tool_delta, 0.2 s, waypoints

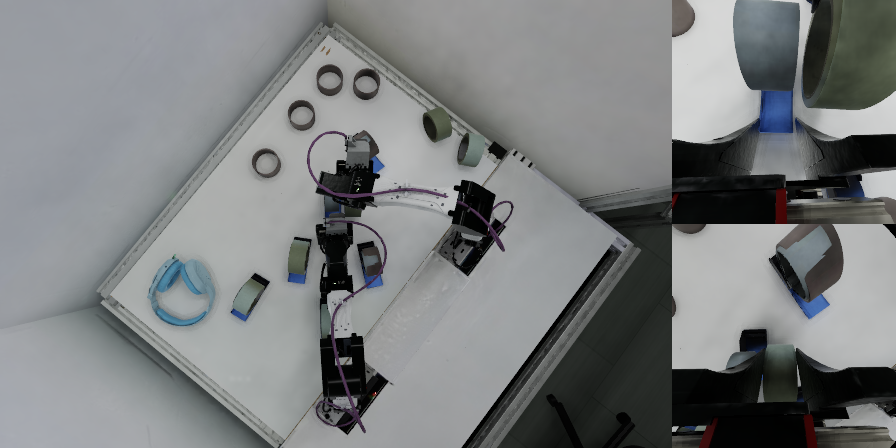R 58 1083 199, 0 86 51, 100 -1 0, 48. L 2 1159 83, -6 50 87, 100 -1 8, 54. Camera 1184, 1 100 7, 100 -1 0

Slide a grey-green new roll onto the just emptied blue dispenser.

R501487501500499500482 L500500500501500500475
